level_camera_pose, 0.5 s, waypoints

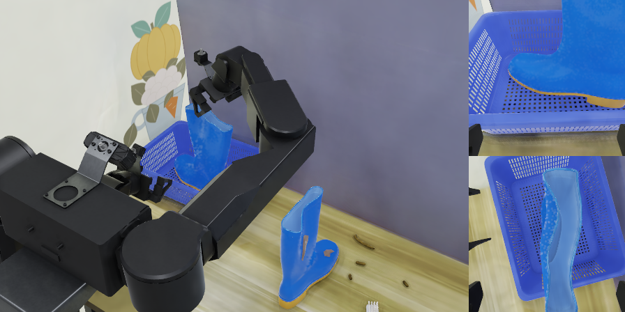R -53 797 1287, -29 90 33, 74 -1 68, 99. L -215 1001 1257, 52 37 77, 83 2 -56, 99. Camera 1128, 0 60 80, 100 0 0
R487699572471590533574499568099 L446750564552537577583502444099

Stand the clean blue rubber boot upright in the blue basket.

R487698572471589535574498567100
